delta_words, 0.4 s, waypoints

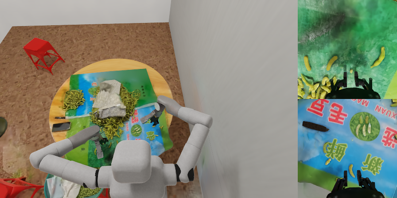R 39 1199 501, -22 96 -14, -55 0 84, 24. L -371 1275 358, 1 100 1, -95 1 -31, 19. Camera 1302, 0 85 52, 100 0 0

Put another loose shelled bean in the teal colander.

R right 0 tipaway 0 open 1 L left 1 down 19 tipaway 0 open 1
